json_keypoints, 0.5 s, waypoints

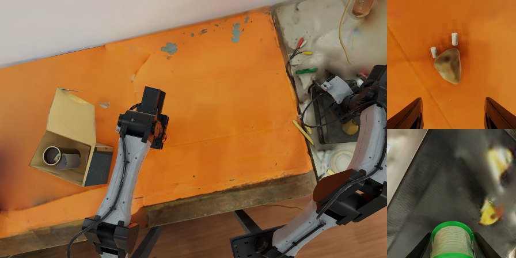R 377 -578 65, 13 -16 -98, 44 -88 20, 33. L 433 18 79, 4 -3 -100, 90 -43 5, 53. Camera 307 -84 890, 13 -1 -99, -23 -97 -2
{"right": {"points": [361.0, -558.3, 181.8, 365.4, -554.2, 59.1, 388.8, -601.0, 70.0]}, "left": {"points": [428.3, 21.3, 199.2, 465.9, 1.6, 81.1, 400.0, 33.4, 77.6]}}

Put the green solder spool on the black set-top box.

{"right": {"points": [360.4, -560.0, 177.1, 373.9, -568.9, 57.8, 382.7, -586.4, 61.8]}, "left": {"points": [428.4, 21.5, 199.2, 466.1, 2.1, 81.1, 400.2, 33.9, 77.6]}}
